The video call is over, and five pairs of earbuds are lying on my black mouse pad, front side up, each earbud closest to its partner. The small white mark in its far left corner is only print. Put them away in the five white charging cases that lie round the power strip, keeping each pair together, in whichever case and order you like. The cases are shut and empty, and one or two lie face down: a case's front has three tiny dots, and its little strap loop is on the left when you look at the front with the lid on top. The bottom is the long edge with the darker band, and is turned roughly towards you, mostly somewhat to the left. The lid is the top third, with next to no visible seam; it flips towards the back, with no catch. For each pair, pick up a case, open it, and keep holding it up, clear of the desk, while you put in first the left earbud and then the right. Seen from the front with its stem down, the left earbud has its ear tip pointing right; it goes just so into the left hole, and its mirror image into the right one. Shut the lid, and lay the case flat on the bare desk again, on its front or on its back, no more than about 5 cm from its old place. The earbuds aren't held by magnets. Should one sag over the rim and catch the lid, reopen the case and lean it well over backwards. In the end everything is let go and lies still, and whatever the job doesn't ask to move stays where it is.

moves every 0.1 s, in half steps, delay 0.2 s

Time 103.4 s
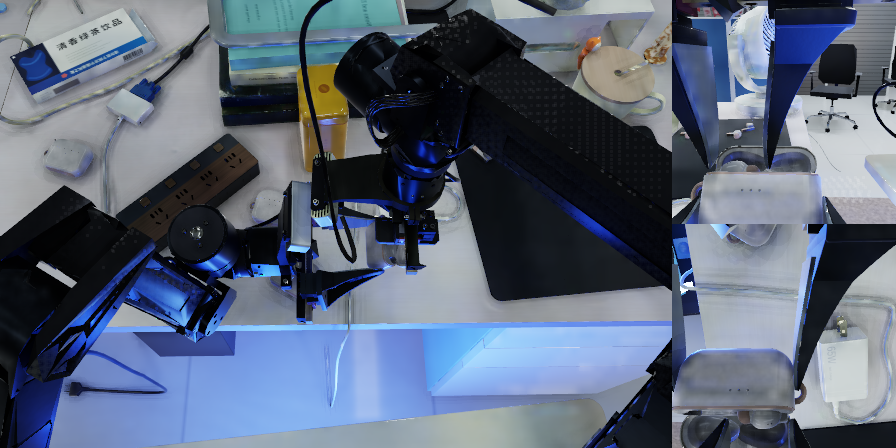C564 R522646316497600498501502600029 L517650313599488502502499400059

R541492574510538529507
R541514596513550540507
R543528606517554542500
R547526609523554543500
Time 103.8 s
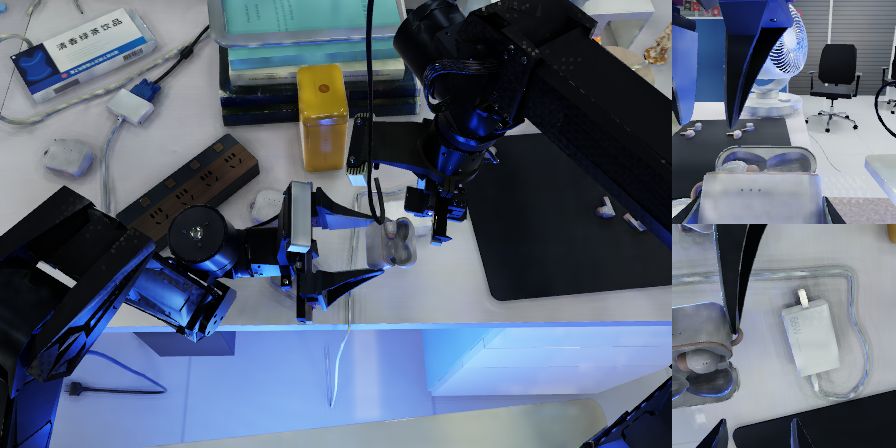C564 R531645327483598505524500597035 L517650313599488502502499400059

R552524599525550541500
R557524594525546541500
R560524582526542537500
R563522574526538533500
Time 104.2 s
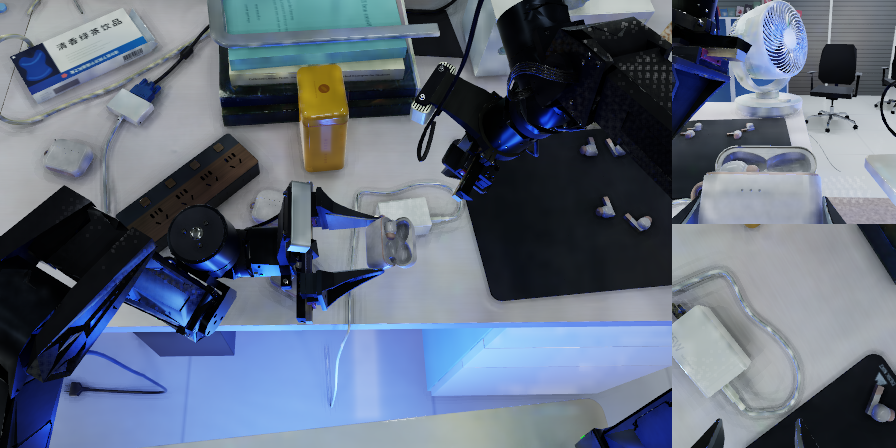C564 R543654344466591525556498583035 L517650313599488502502499400059

R565522560527534529500
R564526550527530527500
R548528534523522523500
R535528526522514517500
